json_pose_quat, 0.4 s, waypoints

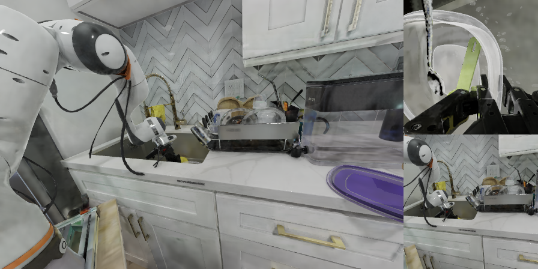R 466 219 -153, 15 -51 -85, -31 79 -53, 18. Camera 239 -397 275, 53 78 -33, 80 -59 -12
{"arm": {"position": [0.466, 0.219, -0.153], "rotation": [0.032, -0.171, 0.946, -0.273], "gripper": 0.018}}

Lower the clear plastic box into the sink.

{"arm": {"position": [0.483, 0.218, -0.211], "rotation": [0.038, -0.138, 0.951, -0.275]}}
